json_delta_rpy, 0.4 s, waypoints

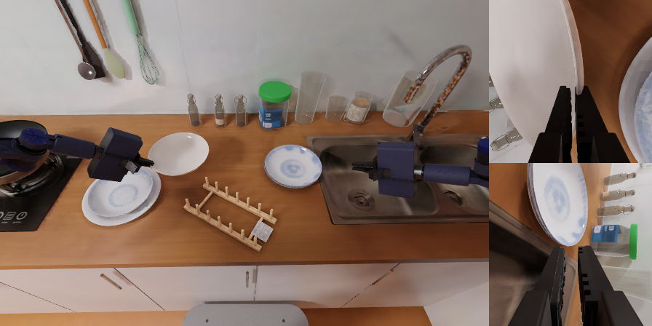R 524 -344 141, 55 69 -46, 43 24 87, 8. L 553 307 124, 39 -58 -71, -42 58 -70, 3. Base. Head 0 47. Camera 46 -2 672, 68 0 -73, 0 -100 0

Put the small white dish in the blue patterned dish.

{"right": {"position": {"x": 16.2, "y": 34.8, "z": -50.5}, "rotation": {"roll": -13.8, "pitch": 0.3, "yaw": 10.9}}, "left": {"position": {"x": -39.6, "y": 84.9, "z": -0.2}, "rotation": {"roll": 1.0, "pitch": -0.5, "yaw": 0.0}, "grip": 0.00}, "base": {"forward": 0.0, "left": 0.0, "turn_left": 0.1}, "head": {"pan": 0.0, "tilt": -0.1}}
